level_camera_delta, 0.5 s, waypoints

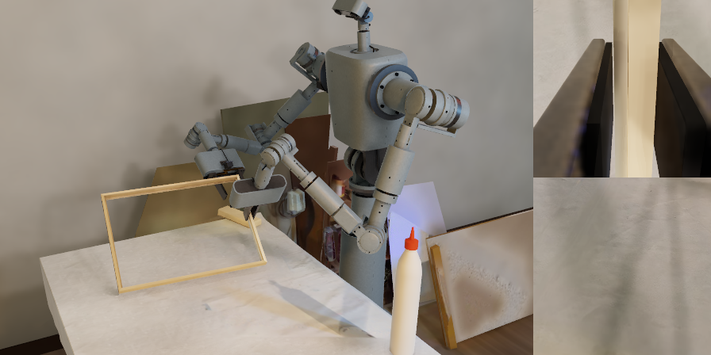R -104 727 1842, 44 53 -73, -84 -6 -54, 79. L -54 735 1681, -21 79 57, 93 -1 36, 12. Camera 875, 0 34 94, 100 0 0

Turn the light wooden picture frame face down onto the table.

R501538574538483525501 L525572514456497482488
